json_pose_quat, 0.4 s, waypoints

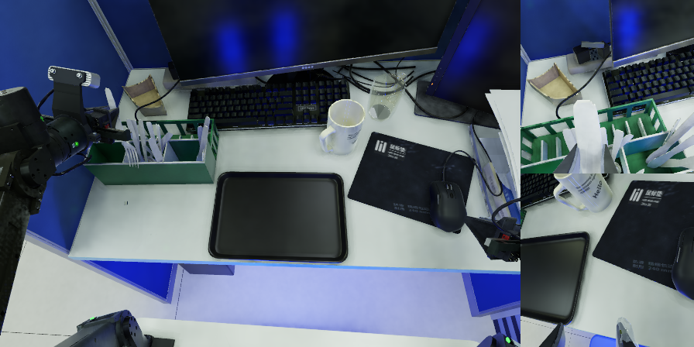R 209 -278 204, 65 47 -59, 17 -86 -49, 30. L 373 344 275, 86 -15 -48, -19 -98 -4, 14. Camera -2 3 723, 49 11 -87, 7 -99 -9
{"right": {"position": [0.209, -0.278, 0.204], "rotation": [0.268, -0.892, 0.013, -0.363], "gripper": 0.030}, "left": {"position": [0.373, 0.344, 0.275], "rotation": [0.030, 0.856, -0.092, 0.507], "gripper": 0.014}}

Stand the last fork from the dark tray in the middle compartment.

{"left": {"position": [0.399, 0.352, 0.263], "rotation": [0.040, 0.811, -0.061, 0.581], "gripper": 0.007}}
